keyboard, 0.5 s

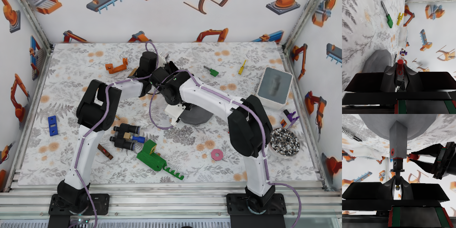R 106 788 583, 41 71 57, -81 -1 59, 14. L 80 856 649, 92 26 31, 25 -96 8, 16. Camera 948, 1 87 50, 100 -1 0

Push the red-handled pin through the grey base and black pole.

R> x14 L> x16
